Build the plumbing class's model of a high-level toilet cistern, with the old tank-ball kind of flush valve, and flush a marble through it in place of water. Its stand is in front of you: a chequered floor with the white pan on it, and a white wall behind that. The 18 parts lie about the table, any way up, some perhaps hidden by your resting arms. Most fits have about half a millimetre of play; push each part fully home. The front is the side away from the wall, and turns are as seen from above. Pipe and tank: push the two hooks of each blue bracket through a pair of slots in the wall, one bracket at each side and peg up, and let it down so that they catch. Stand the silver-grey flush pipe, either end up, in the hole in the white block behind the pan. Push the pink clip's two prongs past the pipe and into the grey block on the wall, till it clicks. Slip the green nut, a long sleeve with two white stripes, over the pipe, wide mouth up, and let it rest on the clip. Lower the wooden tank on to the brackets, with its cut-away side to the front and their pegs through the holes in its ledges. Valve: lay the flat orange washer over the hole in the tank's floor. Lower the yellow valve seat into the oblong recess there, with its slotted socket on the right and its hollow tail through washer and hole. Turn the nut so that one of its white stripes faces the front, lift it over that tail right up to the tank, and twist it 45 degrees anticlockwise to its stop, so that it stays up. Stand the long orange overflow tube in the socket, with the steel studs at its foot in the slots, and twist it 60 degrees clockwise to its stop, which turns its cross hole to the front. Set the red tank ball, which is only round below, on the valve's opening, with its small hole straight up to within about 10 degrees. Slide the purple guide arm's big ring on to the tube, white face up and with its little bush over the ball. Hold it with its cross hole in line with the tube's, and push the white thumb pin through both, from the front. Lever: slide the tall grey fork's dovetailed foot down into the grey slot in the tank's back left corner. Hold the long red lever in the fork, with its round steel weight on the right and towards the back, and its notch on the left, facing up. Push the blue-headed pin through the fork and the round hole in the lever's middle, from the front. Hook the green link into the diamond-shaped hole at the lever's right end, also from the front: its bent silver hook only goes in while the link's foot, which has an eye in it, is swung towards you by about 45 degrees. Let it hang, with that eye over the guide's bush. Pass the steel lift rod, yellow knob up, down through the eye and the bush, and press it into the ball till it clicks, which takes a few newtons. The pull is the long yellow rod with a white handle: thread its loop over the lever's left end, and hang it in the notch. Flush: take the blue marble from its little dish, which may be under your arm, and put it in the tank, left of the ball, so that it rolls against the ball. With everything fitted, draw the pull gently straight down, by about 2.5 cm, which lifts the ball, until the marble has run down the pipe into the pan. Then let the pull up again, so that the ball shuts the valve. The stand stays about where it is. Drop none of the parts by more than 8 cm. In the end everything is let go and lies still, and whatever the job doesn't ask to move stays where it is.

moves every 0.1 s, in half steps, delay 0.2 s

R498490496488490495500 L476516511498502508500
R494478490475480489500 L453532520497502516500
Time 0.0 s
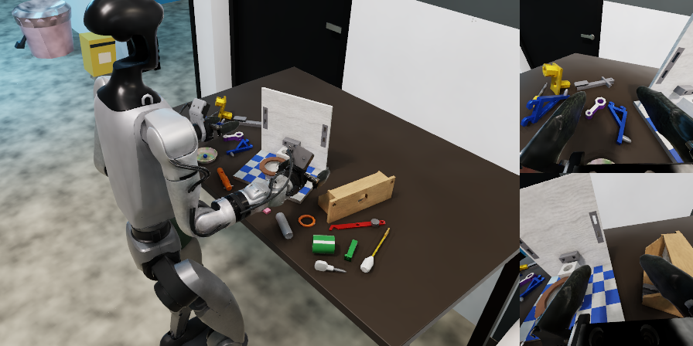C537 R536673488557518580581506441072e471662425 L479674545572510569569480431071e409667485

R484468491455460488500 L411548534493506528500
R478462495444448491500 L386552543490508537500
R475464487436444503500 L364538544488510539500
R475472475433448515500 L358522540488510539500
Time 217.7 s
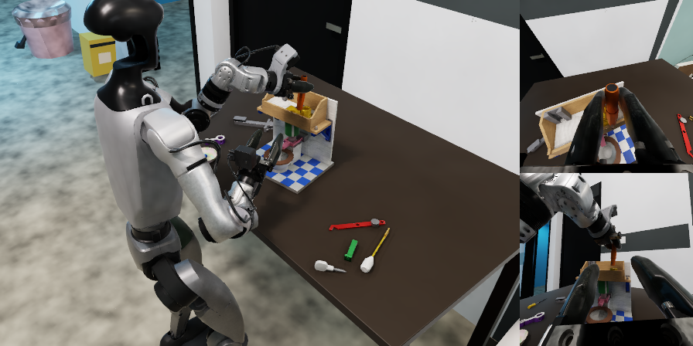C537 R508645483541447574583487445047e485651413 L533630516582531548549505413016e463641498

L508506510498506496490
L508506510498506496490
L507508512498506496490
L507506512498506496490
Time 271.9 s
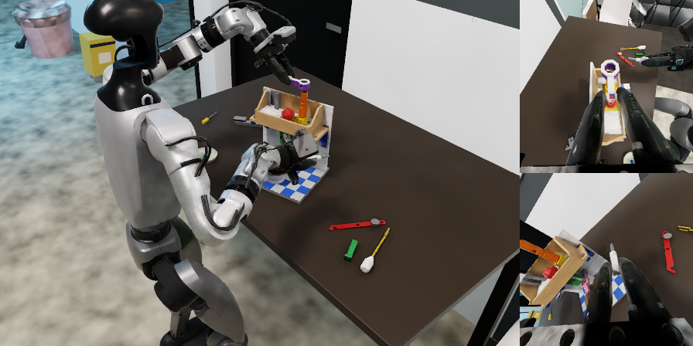C537 R531654474566540563544547424008e483643403 L522627513560570462446501416013e456610523

R418424554515450483494
R458456542510470492494
R496478538504486496494
R509498524
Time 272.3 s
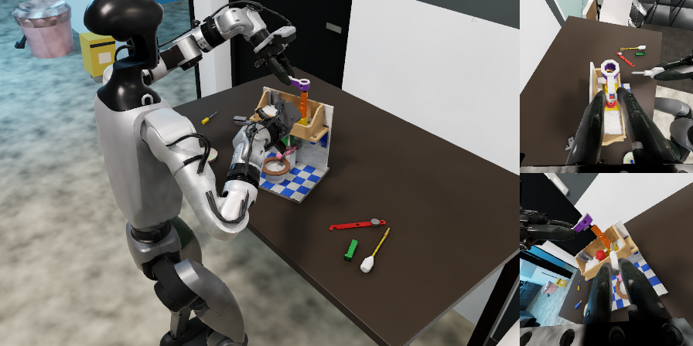C537 R517639486545526585570548448008e488641405 L522627513560570462446501416013e456610523

R506508510
R502506502
hold
hold
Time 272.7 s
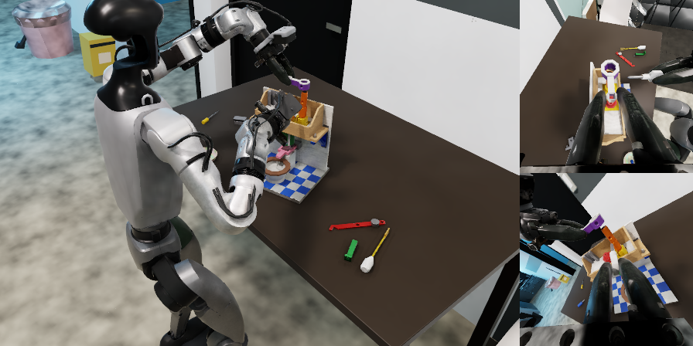C537 R517638490542525587573548451008e491641407 L522627513560570462446501416013e456610523

hold
hold
hold
hold
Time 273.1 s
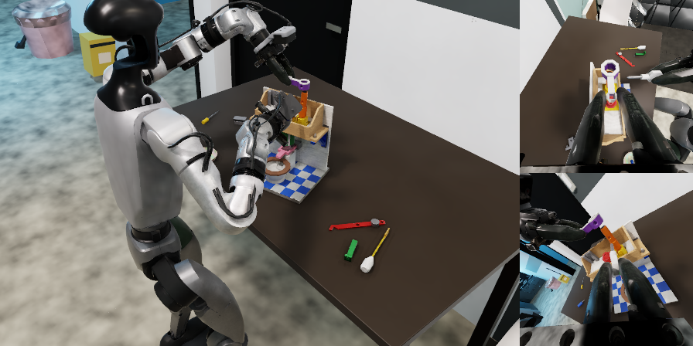C537 R517638490542526587573548451008e491641408 L522627513560570462446501416013e456610523

hold
L502506500500502502490
L506512498
L506510498
L502506500
L500504504
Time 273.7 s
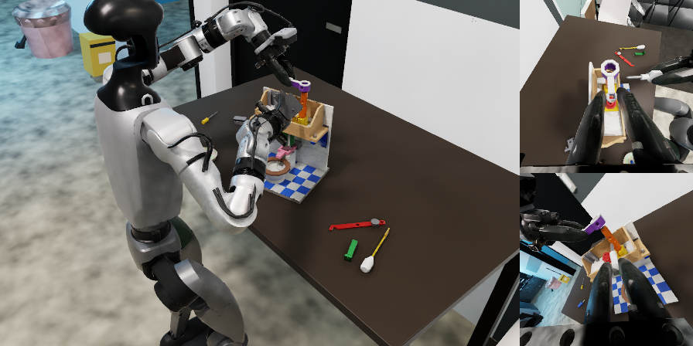C537 R517638490542525587573548451008e491641408 L522628513559571461445500417013e456610522

L500504504
L500504504
L500504504
L500504502
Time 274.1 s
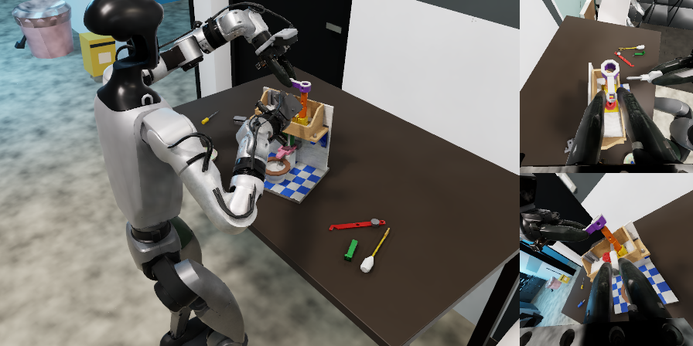C537 R517638490542525587573548451008e491641408 L522628513559571461445500417013e457610522

L500504502
hold
hold
hold
hold
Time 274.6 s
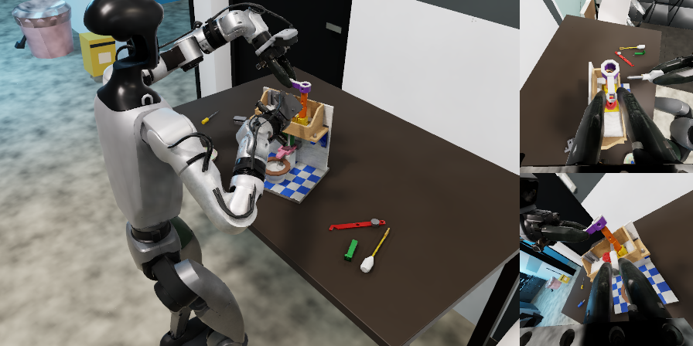C537 R517638490542525587573548451008e491641408 L522629513559571461445500417013e457610522

L500502500502500502490
L498504500504498500490
L498506500
L498506498
L500508500
L500512500
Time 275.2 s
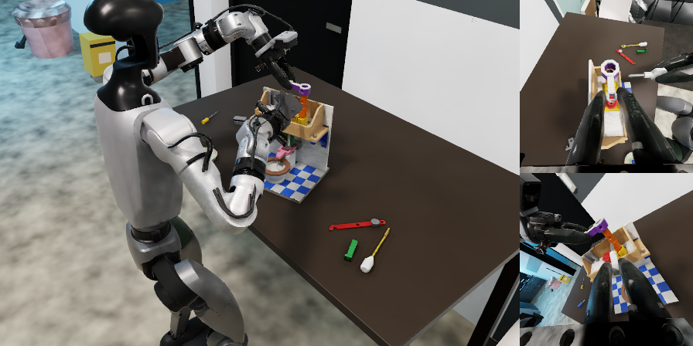C537 R517638490542525587573548451008e491641408 L522630513559572463445502416013e456611522

L500508498
L500506498
L500508500
L500508500
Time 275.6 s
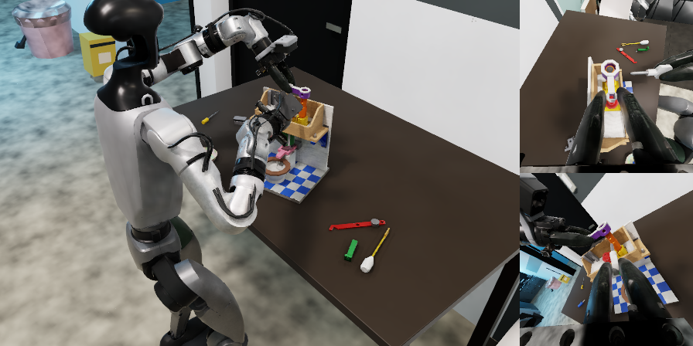C537 R517638490542525587573548451008e491641408 L522633513559572463446502416013e456613523

L500506500
L500508500
L498508500
L498508500
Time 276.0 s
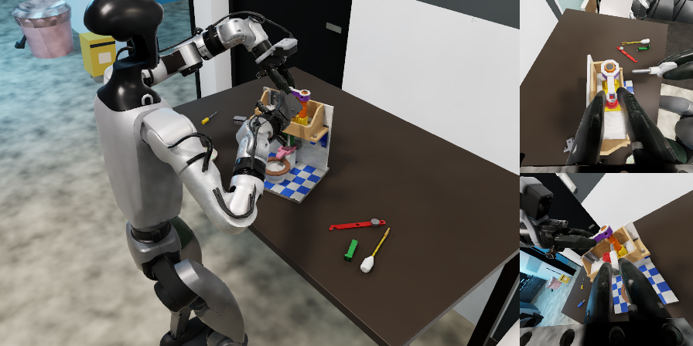C537 R517638490542525587573548451008e491641408 L522635513559572464446502416013e456614523

L500510498
L500508500
L500506500
L500508500
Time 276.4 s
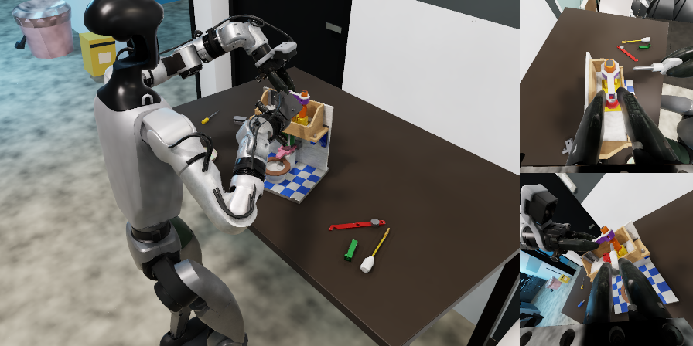C537 R517638490542525587573548451008e491641408 L522637513559572464445502416013e456616524

L500506500
hold
hold
hold
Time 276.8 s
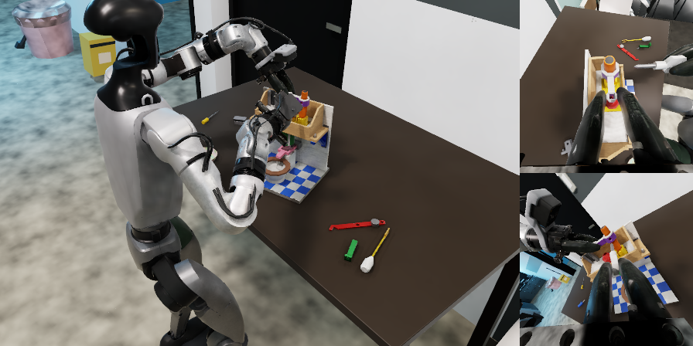C537 R517638490542525587573548451008e491641408 L522638513559572464446502416013e455617524

hold
hold
hold
hold
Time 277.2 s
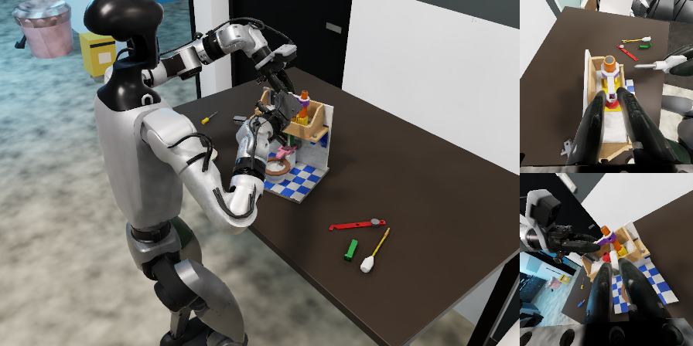C537 R517638490542525587573548451008e491641408 L522638513559572463446502416013e455617524

L500498500496500502490
L500498500492500504490
L500498500494500502490
hold
L500496496
hold
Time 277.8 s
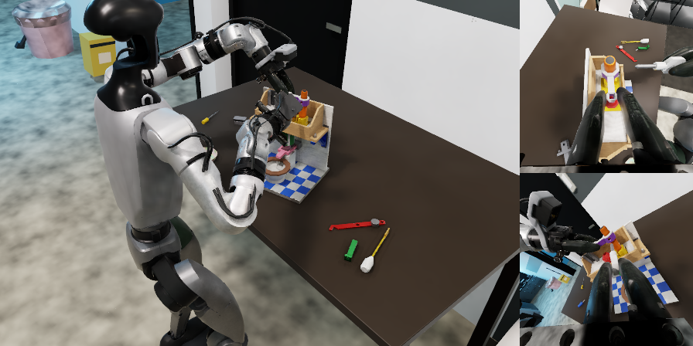C537 R517638490542525587573548451008e491641408 L522638514558572461446498416013e456617524

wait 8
R502500506
R505500512502498502494
R506502510
R506504510500498504494
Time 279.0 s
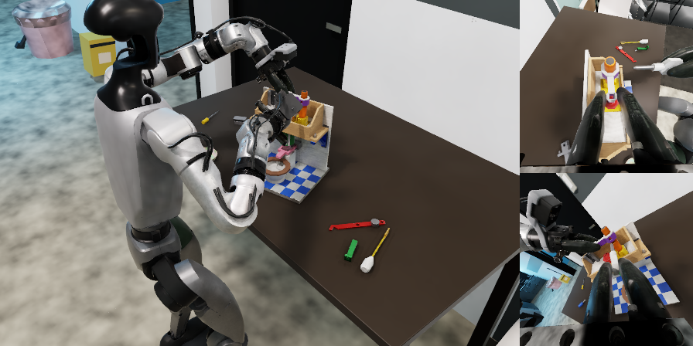C537 R517637491542525587573548452008e491641408 L522638513558571461446498416013e456617524

R507502512
R506502510500498504494
R506504510
R507502512500498504494
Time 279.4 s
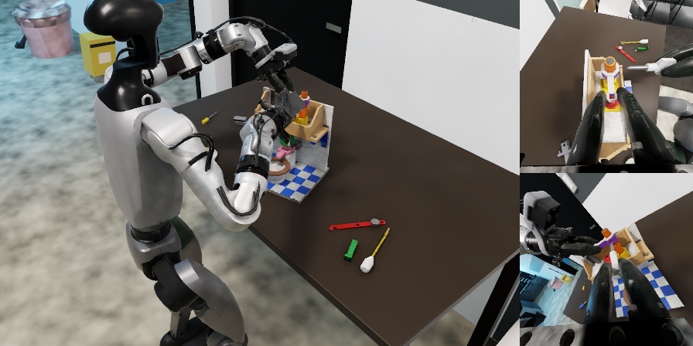C537 R519637493541525588573550452008e493641410 L522638513558571461446498416013e456617524

R505502512e505512518
R502502506e501512512
hold
R506496498
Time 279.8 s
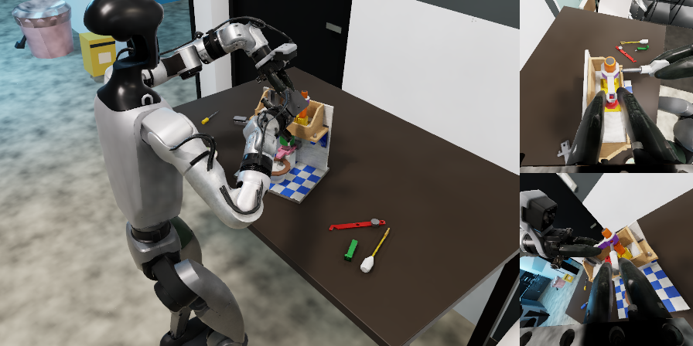C537 R519638495538526589572552454008e494642412 L522638513558571461446498416013e456617524

R504496498
R502496498
hold
hold
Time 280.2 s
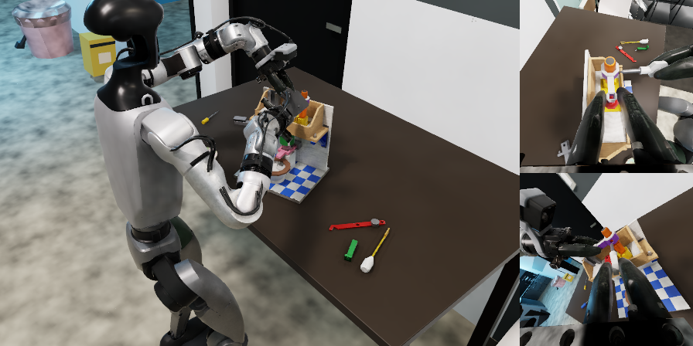C537 R519638495538526589572552454008e494643413 L522638513558571461446498416013e456617524

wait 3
R502500502
R504502502
R506502506
R506502510
R507502514
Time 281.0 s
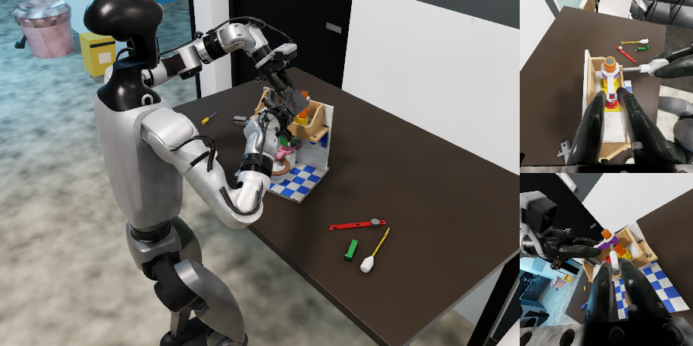C537 R520638495539526588572552453008e494643413 L522638513558571461446498416013e456617524

R509504514
R507504512
R509502514e503512522
R509502514e503512524
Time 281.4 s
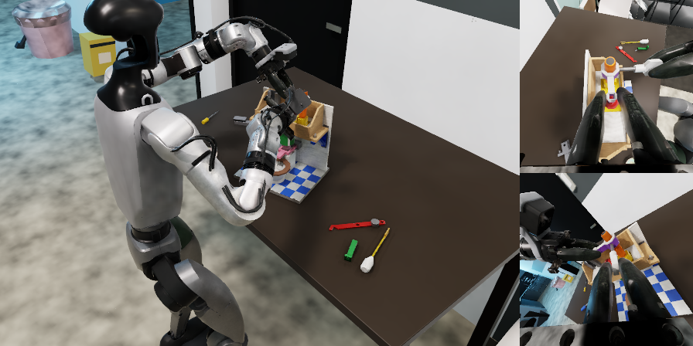C537 R521638497539526589572552454008e495643415 L522638514558571461446499416013e456617524

R509502512
R509500512
R509500514
R509502514
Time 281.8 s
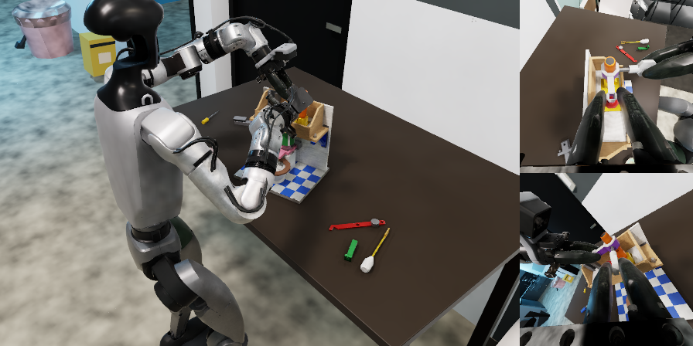C537 R522638499539526589572552454008e495644418 L522638514558571461446498416013e456617524

R509502514
R509500514
R506500510e501508518
R502502506e499508512
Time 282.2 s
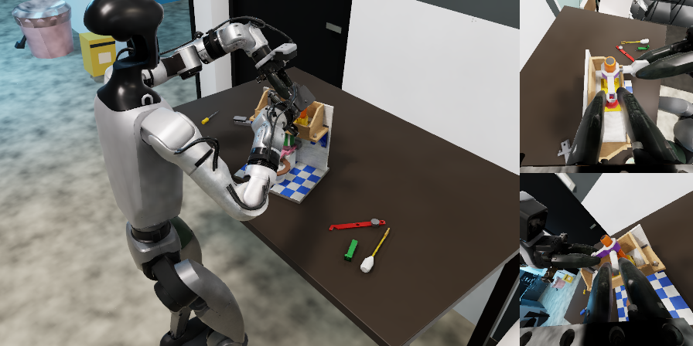C537 R524638501539526589572552454008e496644420 L522638514558571461446499416013e456617524

hold
hold
hold
R500500500498498500530 L500502500500500500530
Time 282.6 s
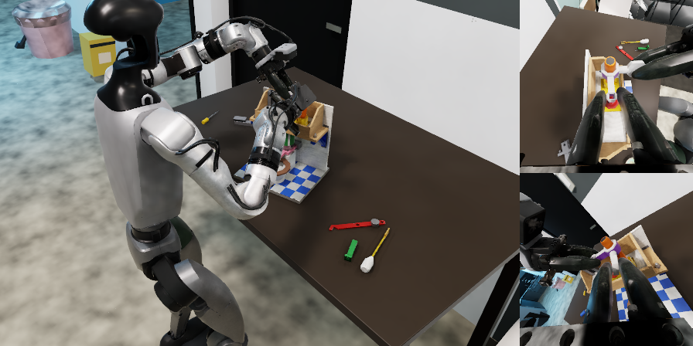C537 R524638502539526589572552454008e496645422 L522638514558571461446498416013e456617524

R500500500498498500530 L500500500500500500530
R500500500500500500521 L500500500500500500522
R500498500502500500505
hold
hold
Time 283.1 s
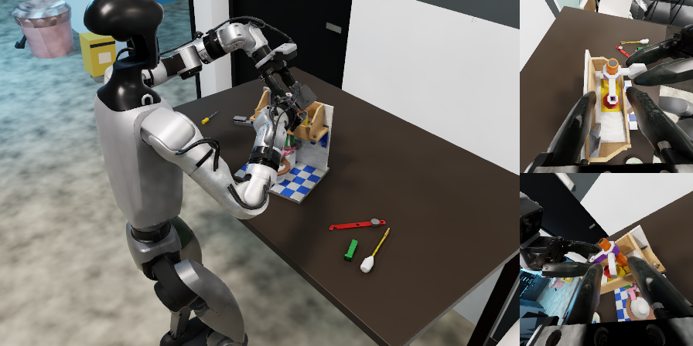C537 R524638502539526588572551453036e496645422 L522638514558571461446499416042e456617524

hold
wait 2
R496498490 L494492504
R491494478 L486484511
R487490473 L481478513
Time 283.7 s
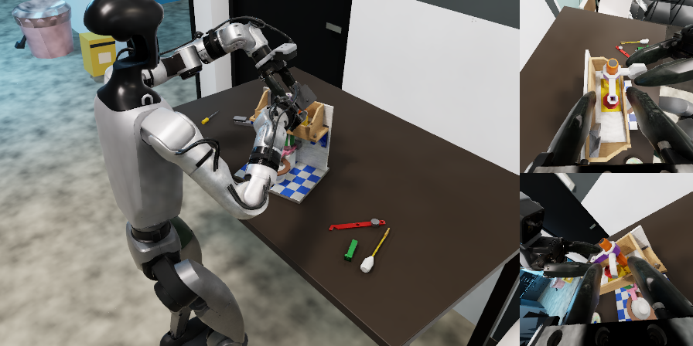C537 R524638502539526589572551454037e496645421 L522638514558571461446499416042e455617524

R487490475 L483476513
R489492478 L484480509
R493494486 L490488504
R495496488e494508500 L490490504
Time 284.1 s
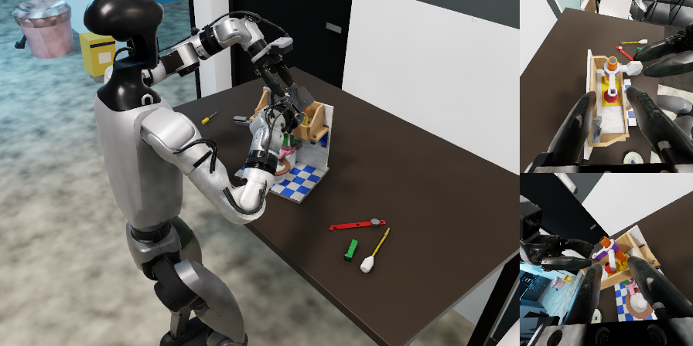C537 R522637497539525589572552454037e495645418 L519634516559571461446499416042e454615526

R495498488e492508500 L490488504
R495498484 L490486508
R493498484 L490488508
R493498484 L490488508
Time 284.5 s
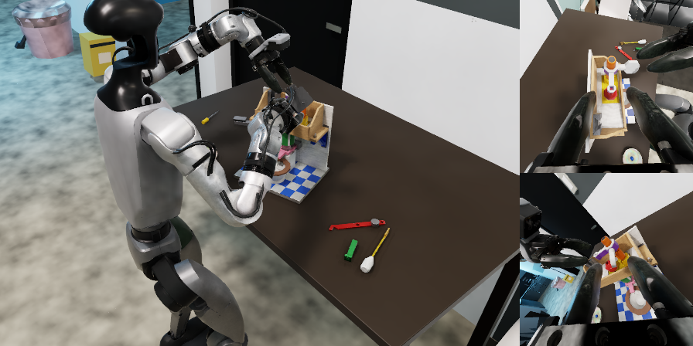C537 R522636496539525589572552454037e494646417 L518633516558571461446499416042e453614526

R496500492 L492492506
R498502496 L496496502
hold
hold
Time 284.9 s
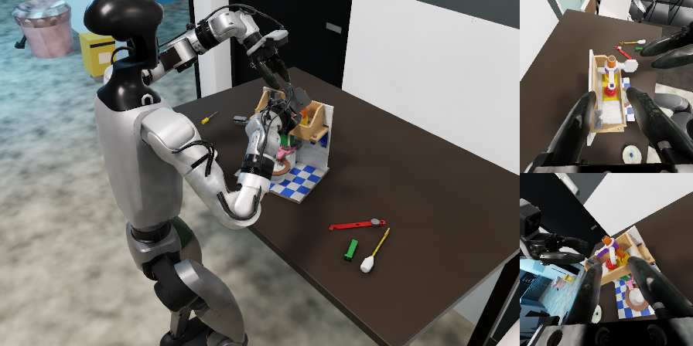C537 R521635493539525589572552454037e493645415 L517631517558571461446499416042e452613527

R500504498
R500504498
hold
hold
L481496521494490500525
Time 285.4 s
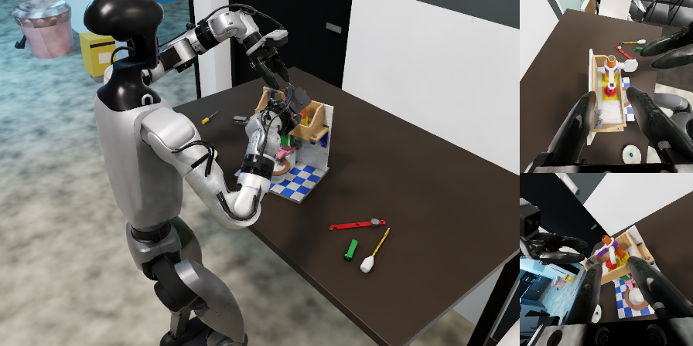C537 R520635493539525589572552454037e493645415 L516631518558571461446499416042e451613527

L462496542486482501525
L431506563480470501513
L409516570476464503500
L400540557478466503500
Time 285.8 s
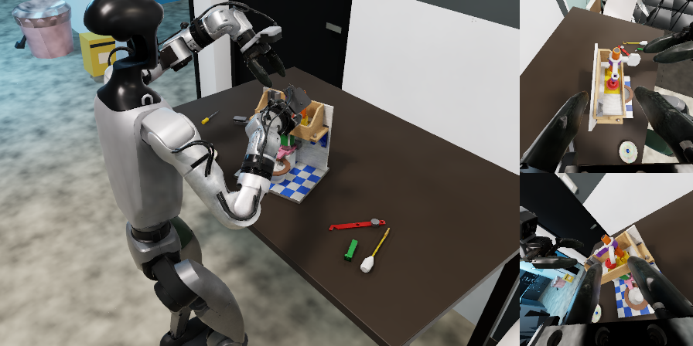C537 R520635493539525589572551454037e493645415 L512631523561570463453494412066e446615530

L404558536482474503500
L427576515488486499500
L446578506494492494500
L476584507497488482500
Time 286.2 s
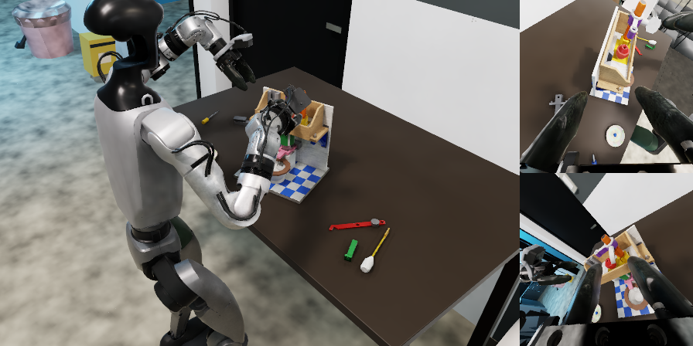C537 R520635493539525589572551454037e493645415 L493642534565569468474480406066e430625536

Re498508510 L495584518499480472500
Re499510512 L510582552502460464500
L514578585510442460500
L499570618519426467500e464570446
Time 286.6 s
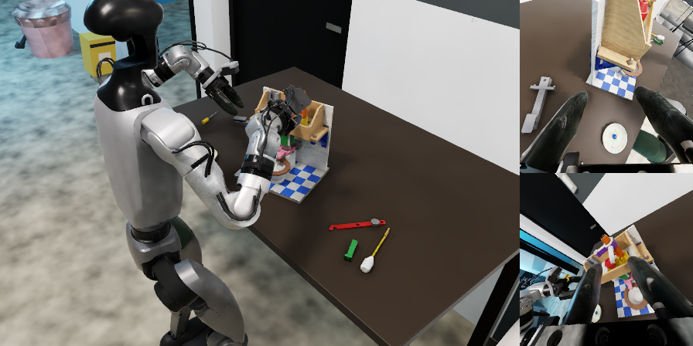C537 R520636493539526589572552453037e493646415 L488661535572563470482476405066e419641532

L484566635523420477500e476552449
L462560636526422491500
L448562628526424499500
L437554613524434507500
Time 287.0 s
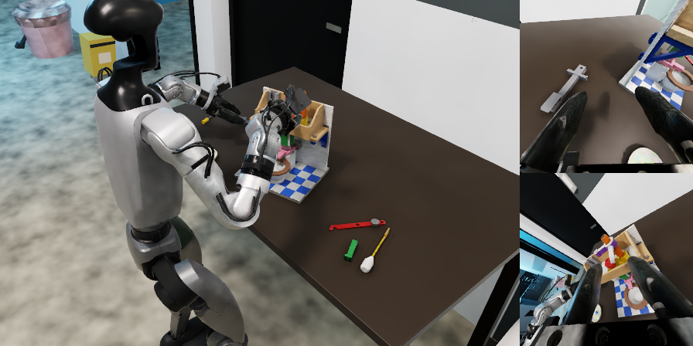C537 R520635493539526589572552454037e492646416 L488675553586550509519484403066e414654523

L436546591522444509500
L467536564516466509500
L498530538508484506500
L507522518504496504500
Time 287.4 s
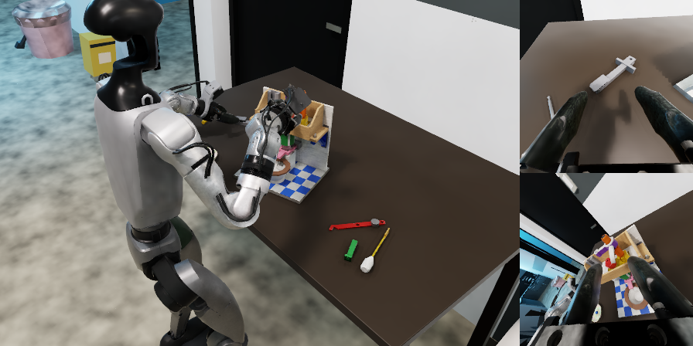C537 R520635493539526589572552454037e492647416 L479684571575548546554496416066e414659518

Re498506508 L500516504
Re498506508 L496510498
L498506496
L498504496
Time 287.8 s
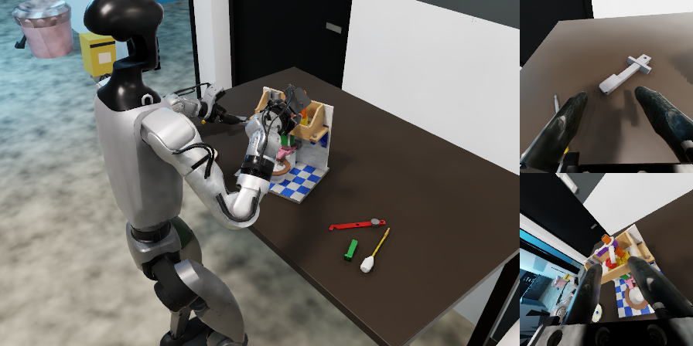C537 R520635493538525589572552454037e492647417 L480687575572548551558498419066e417659518

L498504496
L498504496
L498502496
L500502498
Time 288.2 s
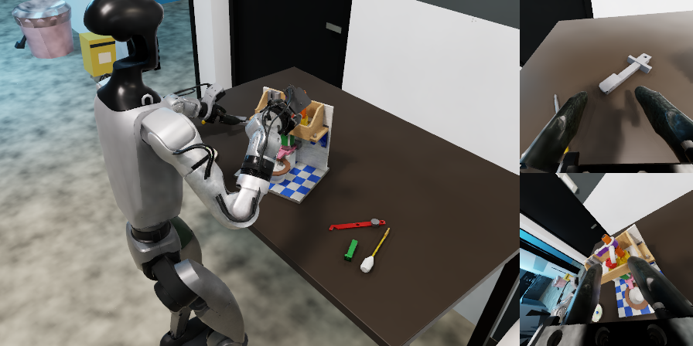C537 R520635493538525589572552454037e492647417 L480687575572548551558499419066e417659518

hold
hold
hold
hold
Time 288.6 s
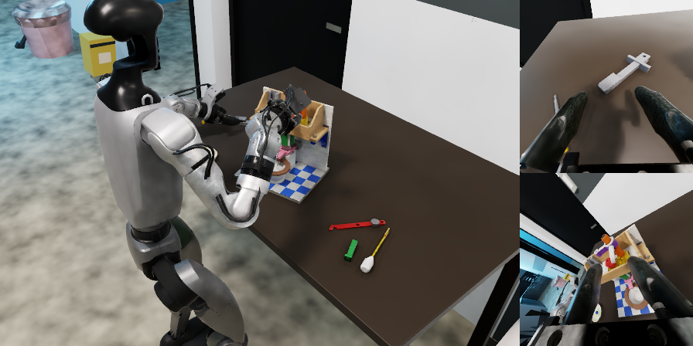C537 R520635493538526589572552454037e492647417 L480687575572548550558500418066e417659518

L508506510
L519510517502500496500
L527516523
L529520523
L525520519
L521520515
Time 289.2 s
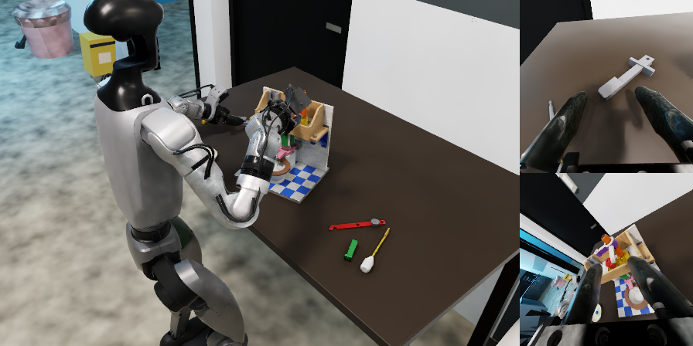C537 R520635493538526589572552454037e492647417 L483689578573546551558499418066e421658520

L514514509
L510510508
L506504504
L506500502
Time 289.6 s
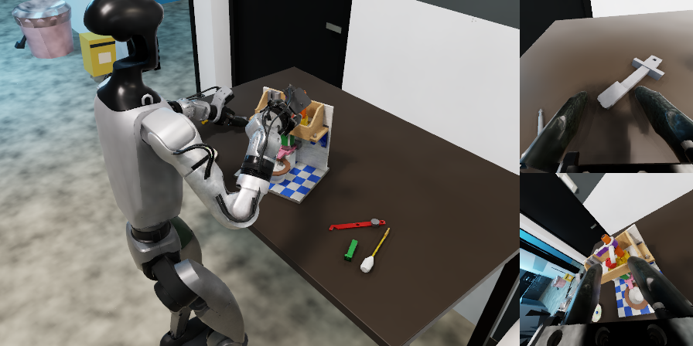C537 R520635493538526589572552454037e492647417 L486692580572547551558499419066e427656522

L506498498
L508494498
L508494500
L506494500
